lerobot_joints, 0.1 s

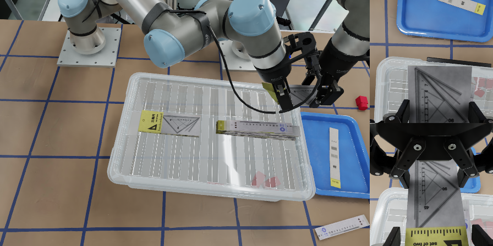R joints 128 -57 65 -122 -63 -46, 480 326 309, 0 57 -82, 100 0 0, 87. L joints -71 -84 -102 -81 90 -71, 479 396 308, 4 2 -100, 100 -1 4, 73. Camera 870 7 830, -49 6 -87, 2 100 6
{"right_j1.pos": 128.5, "right_j2.pos": -57.1, "right_j3.pos": 65.4, "right_j4.pos": -122.3, "right_j5.pos": -63.4, "right_j6.pos": -46.0, "right_grip.pos": 100, "left_j1.pos": -71.0, "left_j2.pos": -84.3, "left_j3.pos": -101.6, "left_j4.pos": -81.2, "left_j5.pos": 90.0, "left_j6.pos": -70.9, "left_grip.pos": 84}

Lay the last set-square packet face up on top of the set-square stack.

{"right_j1.pos": 128.8, "right_j2.pos": -56.6, "right_j3.pos": 65.4, "right_j4.pos": -123.1, "right_j5.pos": -63.7, "right_j6.pos": -45.2, "right_grip.pos": 70, "left_j1.pos": -71.0, "left_j2.pos": -84.3, "left_j3.pos": -101.6, "left_j4.pos": -81.2, "left_j5.pos": 90.0, "left_j6.pos": -71.0, "left_grip.pos": 71}
